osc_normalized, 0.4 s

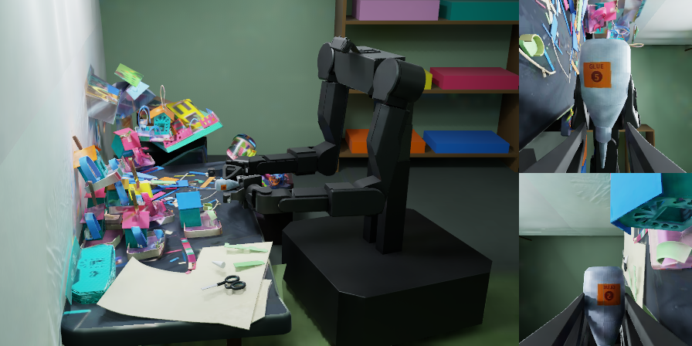R 481 -30 119, 63 78 0, -1 1 -100, 37. L 438 -18 120, 16 -99 1, 0 1 100, 39. Camera 990 1686 810, -32 -88 -34, -94 34 0

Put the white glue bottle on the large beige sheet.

[0.000, 0.000, 0.000, 0.000, 0.000, 0.000, 1.00, 0.000, 0.006, -0.009, -0.010, 0.012, 0.000, 0.27]
